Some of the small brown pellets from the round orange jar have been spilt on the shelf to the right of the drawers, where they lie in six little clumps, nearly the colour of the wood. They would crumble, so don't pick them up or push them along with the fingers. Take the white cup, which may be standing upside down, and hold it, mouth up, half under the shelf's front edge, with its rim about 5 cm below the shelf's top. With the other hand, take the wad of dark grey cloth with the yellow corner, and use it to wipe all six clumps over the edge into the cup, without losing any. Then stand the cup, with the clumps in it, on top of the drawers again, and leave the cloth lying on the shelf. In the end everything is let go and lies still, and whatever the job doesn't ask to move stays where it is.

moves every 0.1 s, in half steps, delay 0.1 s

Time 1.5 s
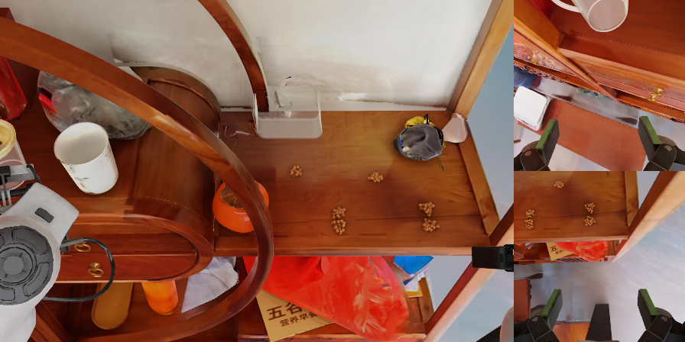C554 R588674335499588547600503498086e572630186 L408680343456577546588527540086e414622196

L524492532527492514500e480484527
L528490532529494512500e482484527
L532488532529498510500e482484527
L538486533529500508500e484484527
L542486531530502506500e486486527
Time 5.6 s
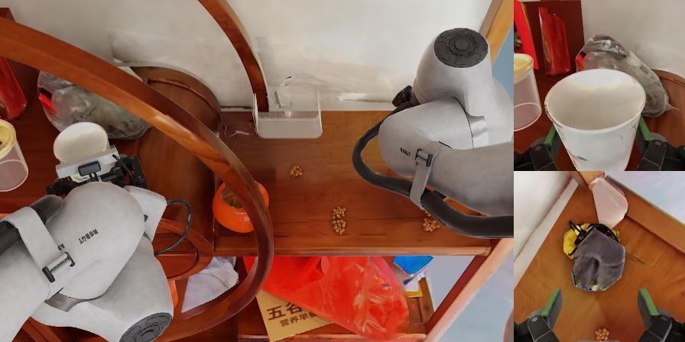C554 R580705415514593533559519421086e576610280 L430676383459517590591500542075e414604233

R500496500
hold
hold
hold
hold
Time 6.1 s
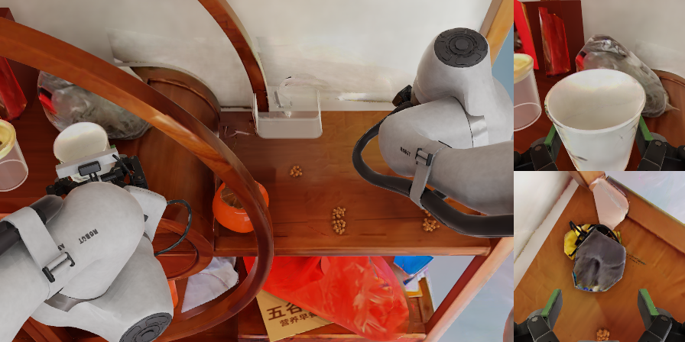C554 R580705415514593533559519421086e577611281 L430676383459517590591500542075e414605232

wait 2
R500520506 L504476496
R499540514500498500500 L509452491
R503554520 L535452456500502500490
R506550523 L560474424
R509536519 L575496403500502502490
R505532516 L573490407502502502490
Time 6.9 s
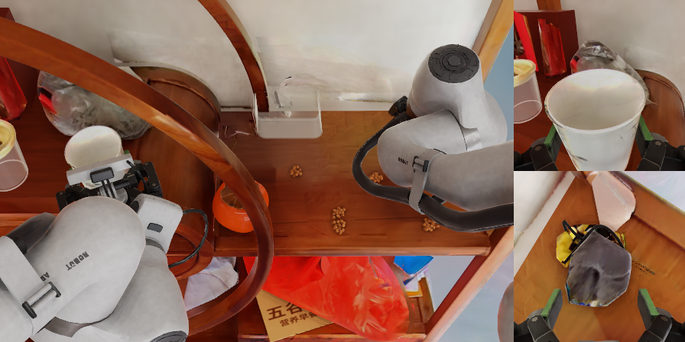C554 R581715418513594533560519422086e578613286 L440669373461518590592500539075e410608223

R503524512 L574492413502504500490
R503518510 L574494415502504500490
R504510504 L583504428500510502490
R504504502 L588510442500516500490
R502502502500500500460 L595522461500522500490
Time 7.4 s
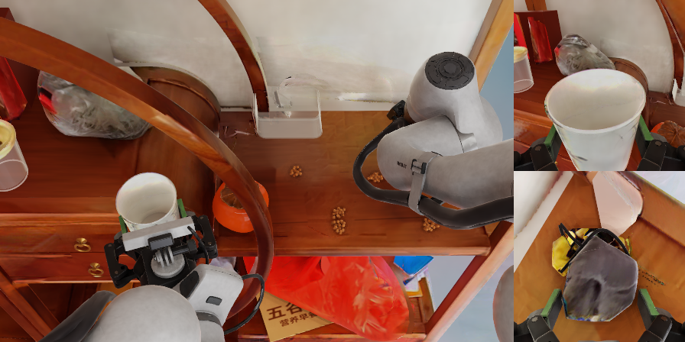C554 R581720420513593533560519422086e579615290 L463670352469518593595500531075e405612214

R502502502500500500460 L600532471502526500490
R502502500500500500462 L606540479502530500490
R502508496498500500470 L603540485502530500490
R502510494496500500473 L597548491500528498490
R502508494496500498473 L593558495502526498490
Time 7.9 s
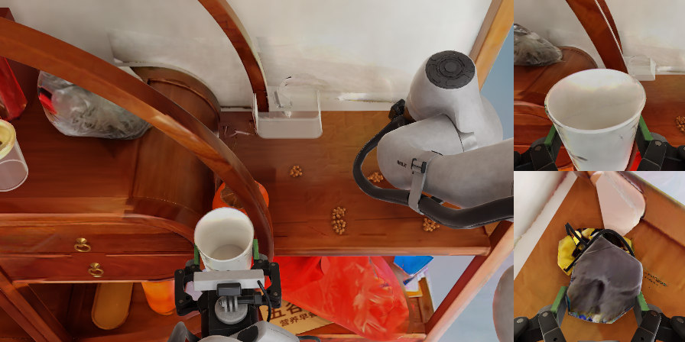C554 R581719421513593534560520422073e579616290 L490680344495518598600500505075e410608223

R502510496488500493473 L586572498502524500490
R502510496483500489490 L582578502502522500490
R502512498479502488490 L576582507502520498490
R502516498479502488490 L576582509502520498490
R502516498479502486490 L580582510502518498490
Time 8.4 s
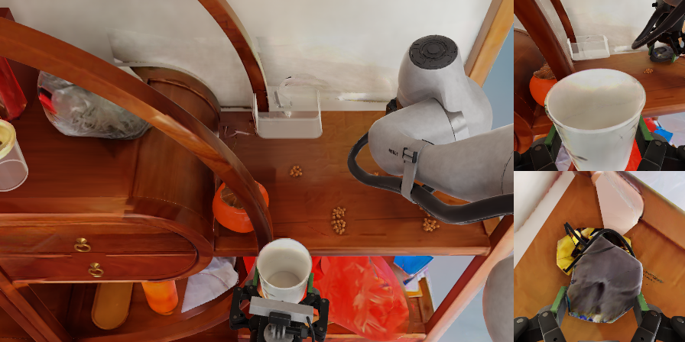C554 R581718420520595524561507421073e577617293 L512702343516519597599501483075e429604243

R504516500479500486490 L584576510502516498490
R504516498488500493490 L589570512502512498490
R504518498 L591566514502508498490
R504518498 L599560515504506498490
R504518498 L601560515504506500490
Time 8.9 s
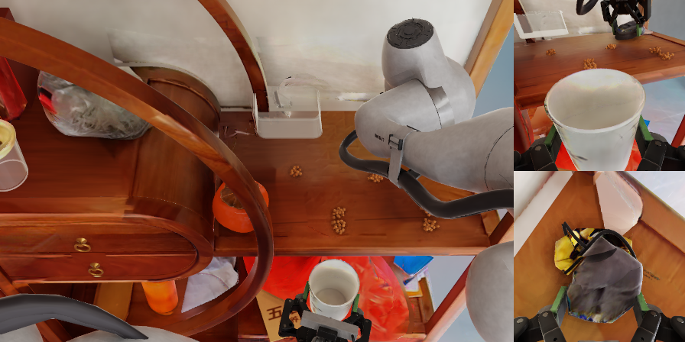C554 R581718421526595514561495421073e576621298 L535723345528519594596500471075e452611267

R504518498 L601558517
R504518498 L599556519502504500490
R504518498 L601556517
R504518498 L599558517502504500490e558582554
R504518498 L592548527502506500490e543576549
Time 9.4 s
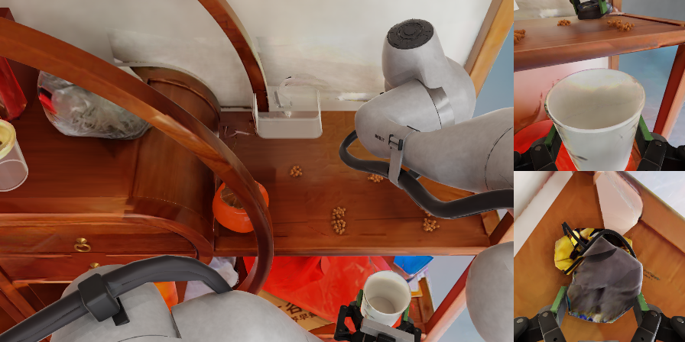C554 R581718421526595515561495421073e576621298 L561740348532518593594500467075e471629283

R504518498 L580536536502508498490
R504518498 L555516548502510500490
R504518498 L545504549502510500490
R504518498 L532494558500512500490
R504518498 L528494562500512500490
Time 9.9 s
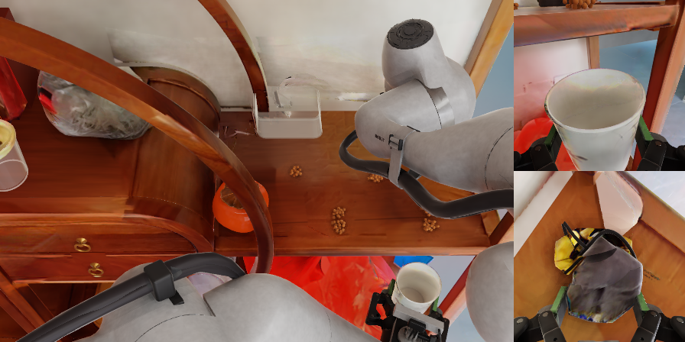C554 R581718421526595515561495421073e576621298 L578748358540518590592500460075e477642292

R504518498 L515494537500508500490
R504518498 L507496511
R504518498 L505494492
R504518498 L500492500
R504518498 L496494506
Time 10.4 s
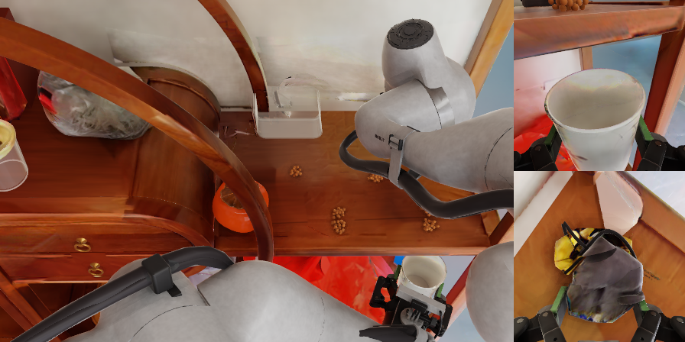C554 R581718421526595515561495421073e576621298 L581748364544518588589500455075e476644294

R504518498 L498494502
R504518498 L500494500
R504518498 L500496500
R504518498
R504518498
